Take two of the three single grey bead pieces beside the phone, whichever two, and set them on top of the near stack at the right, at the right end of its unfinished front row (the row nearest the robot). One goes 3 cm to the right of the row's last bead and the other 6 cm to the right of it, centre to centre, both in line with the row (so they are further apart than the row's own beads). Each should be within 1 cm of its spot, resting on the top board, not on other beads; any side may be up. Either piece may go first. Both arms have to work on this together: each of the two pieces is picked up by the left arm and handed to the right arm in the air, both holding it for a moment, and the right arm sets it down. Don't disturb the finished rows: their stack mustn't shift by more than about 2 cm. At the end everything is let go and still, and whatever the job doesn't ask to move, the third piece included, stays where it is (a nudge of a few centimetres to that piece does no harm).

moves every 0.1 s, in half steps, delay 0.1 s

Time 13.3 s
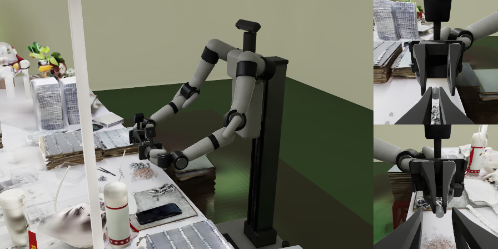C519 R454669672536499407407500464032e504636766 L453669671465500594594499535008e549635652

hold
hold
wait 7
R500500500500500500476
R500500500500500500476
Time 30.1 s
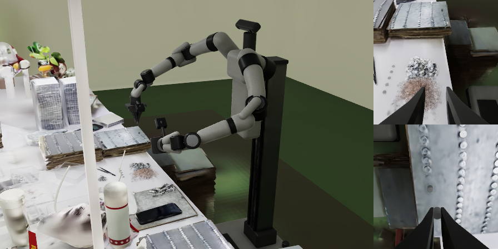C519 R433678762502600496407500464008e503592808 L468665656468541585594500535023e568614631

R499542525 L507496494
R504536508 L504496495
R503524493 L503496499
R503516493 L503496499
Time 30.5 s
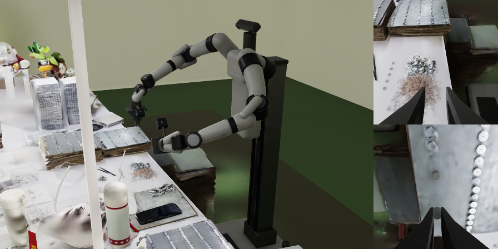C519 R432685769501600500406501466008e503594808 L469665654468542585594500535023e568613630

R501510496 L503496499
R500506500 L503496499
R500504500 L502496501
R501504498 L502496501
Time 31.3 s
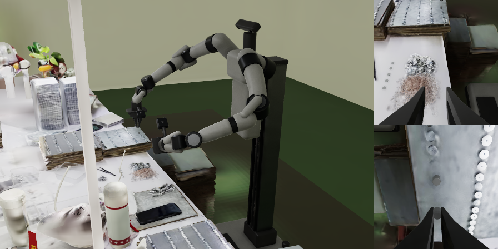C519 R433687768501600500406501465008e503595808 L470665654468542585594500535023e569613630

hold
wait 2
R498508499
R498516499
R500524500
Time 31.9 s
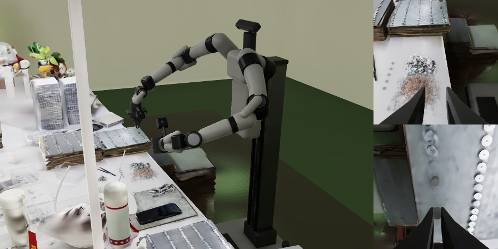C519 R432688768501600500406501465008e503596808 L470665654468542585594500535023e569613630

R500524500
R501518498
R501510498
R501504498
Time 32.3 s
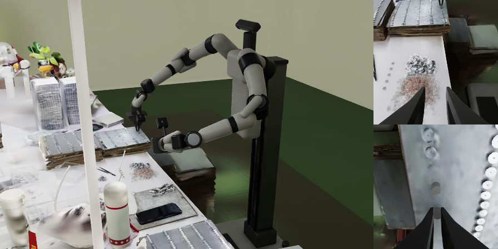C519 R432692768501600500406501465008e502599807 L470665654468542585594500535023e569613630

hold
hold
hold
R500502500500500500525
R500502500500500500525
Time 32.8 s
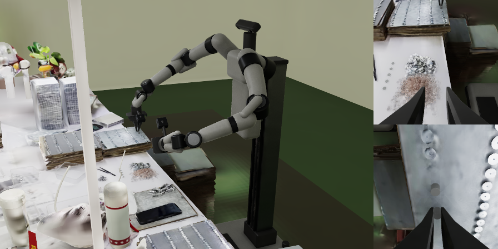C519 R432692768501600500406501465013e502599807 L470665654468542585594500535023e569612630

R500500500500500500514
hold
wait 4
R500488500
R500478500
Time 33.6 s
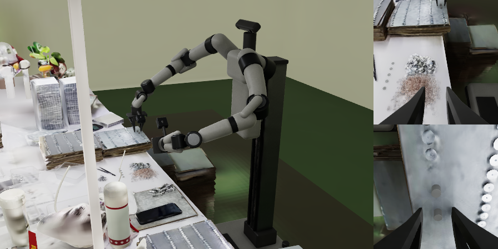C519 R433693768501600500406501465031e502598807 L470665654468542585594500535023e569612630

R500448500
R501426503
R500426506
R502440507
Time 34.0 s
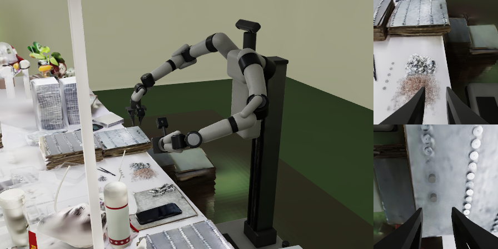C519 R431681767500600499407499463031e503594809 L470665654468542585594500535023e569612630

R508474507
R509496503
R511506504
R512506502
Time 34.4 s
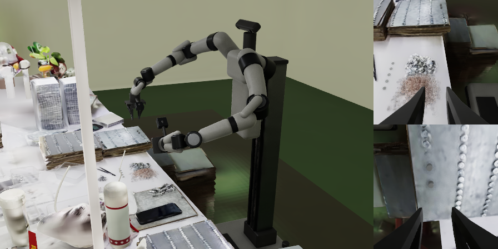C519 R431675768499600499407499464031e504589810 L470665654468542585594500535023e569612630

R510506502
R509506503
R506502502
R504502501
hold
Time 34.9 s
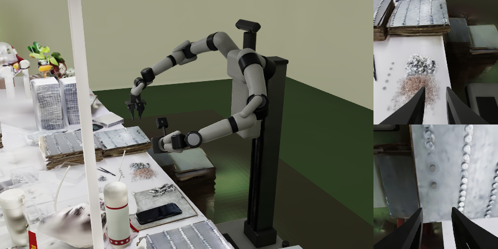C519 R432676768500600500407500464031e504589810 L470665654468542585594500535023e569612630

hold
hold
hold
hold
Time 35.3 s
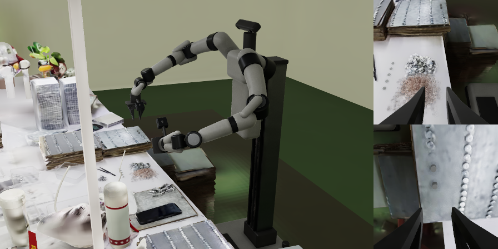C519 R432676768500600500407500464031e504589810 L470665654468542585594500535023e569612630

hold
hold
hold
hold
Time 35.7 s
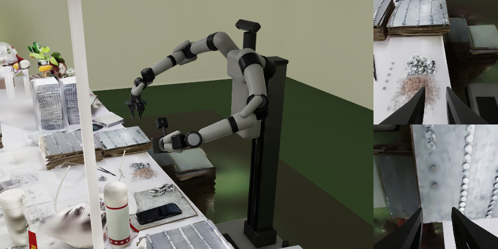C519 R432676768501600500407500464031e504589810 L470665654468542585594500535023e569612630

hold
hold
hold
hold
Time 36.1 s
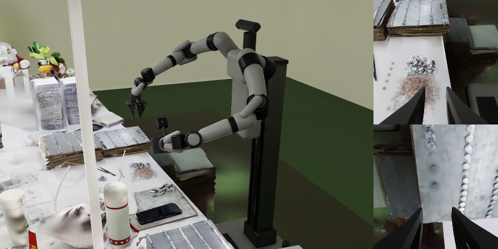C519 R432676768501600500407500464031e504589810 L470665654468542585594500535023e569612630

done
